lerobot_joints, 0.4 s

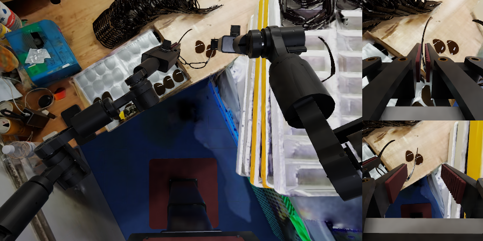R joints 36 99 79 75 35 29 7, 571 -142 286, 37 -3 -93, -8 -100 0, 56. L joints 43 99 -58 -61 -6 55 -46, 634 28 133, 56 -34 -75, -37 -92 14, 6. Camera 225 29 1141, 11 -1 -99, -2 -100 1
{"right_j1.pos": 36.2, "right_j2.pos": 99.4, "right_j3.pos": 79.0, "right_j4.pos": 75.4, "right_j5.pos": 35.5, "right_j6.pos": 29.1, "right_j7.pos": 7.2, "right_grip.pos": 65, "left_j1.pos": 42.5, "left_j2.pos": 98.5, "left_j3.pos": -57.9, "left_j4.pos": -60.8, "left_j5.pos": -6.2, "left_j6.pos": 55.5, "left_j7.pos": -46.2, "left_grip.pos": 6}

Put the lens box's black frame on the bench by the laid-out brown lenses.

{"right_j1.pos": 36.2, "right_j2.pos": 99.4, "right_j3.pos": 79.0, "right_j4.pos": 75.4, "right_j5.pos": 35.5, "right_j6.pos": 29.1, "right_j7.pos": 7.2, "right_grip.pos": 65, "left_j1.pos": 33.9, "left_j2.pos": 97.3, "left_j3.pos": -49.6, "left_j4.pos": -53.2, "left_j5.pos": -8.5, "left_j6.pos": 54.7, "left_j7.pos": -52.5, "left_grip.pos": 0}
